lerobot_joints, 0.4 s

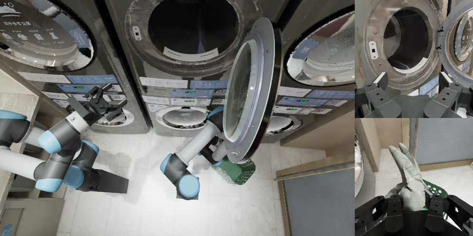R joints -222 -9 118 -234 -137 43, 319 -673 600, -20 -80 -56, -98 20 6, 24. L joints -281 -125 109 -154 -29 -9, 289 -8 1517, 77 -64 -9, -64 -77 0, 85. Camera -64 -263 2198, 37 3 -93, 8 -100 0
{"right_j1.pos": -221.9, "right_j2.pos": -9.0, "right_j3.pos": 118.2, "right_j4.pos": -233.7, "right_j5.pos": -136.6, "right_j6.pos": 42.6, "right_grip.pos": 28, "left_j1.pos": -280.8, "left_j2.pos": -124.7, "left_j3.pos": 109.4, "left_j4.pos": -154.0, "left_j5.pos": -29.4, "left_j6.pos": -9.3, "left_grip.pos": 100}

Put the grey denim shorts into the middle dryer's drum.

{"right_j1.pos": -220.6, "right_j2.pos": -10.6, "right_j3.pos": 121.0, "right_j4.pos": -236.6, "right_j5.pos": -138.8, "right_j6.pos": 45.9, "right_grip.pos": 0, "left_j1.pos": -280.8, "left_j2.pos": -124.7, "left_j3.pos": 109.4, "left_j4.pos": -154.0, "left_j5.pos": -29.4, "left_j6.pos": -9.3, "left_grip.pos": 100}
